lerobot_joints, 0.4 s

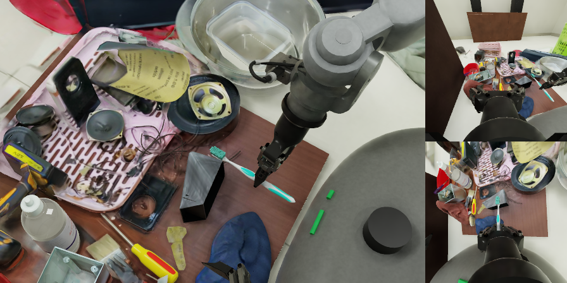R joints -37 49 -37 105 114 -23 52, 316 -31 133, 15 35 -92, -4 -93 -36, 11. L joints 111 -75 -31 -123 -10 16 0, 307 221 236, 81 -12 -58, -15 -99 -1, 97. Camera 169 359 965, 27 -43 -86, -85 -53 0
{"right_j1.pos": -36.8, "right_j2.pos": 49.5, "right_j3.pos": -36.7, "right_j4.pos": 104.7, "right_j5.pos": 113.7, "right_j6.pos": -23.3, "right_j7.pos": 52.2, "right_grip.pos": 11, "left_j1.pos": 111.2, "left_j2.pos": -74.8, "left_j3.pos": -31.3, "left_j4.pos": -122.8, "left_j5.pos": -10.0, "left_j6.pos": 16.0, "left_j7.pos": 0.3, "left_grip.pos": 100}

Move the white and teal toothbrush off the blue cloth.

{"right_j1.pos": -36.4, "right_j2.pos": 41.7, "right_j3.pos": -36.8, "right_j4.pos": 105.8, "right_j5.pos": 113.7, "right_j6.pos": -26.4, "right_j7.pos": 46.5, "right_grip.pos": 5, "left_j1.pos": 111.2, "left_j2.pos": -74.8, "left_j3.pos": -31.3, "left_j4.pos": -122.8, "left_j5.pos": -10.0, "left_j6.pos": 16.0, "left_j7.pos": 0.3, "left_grip.pos": 100}
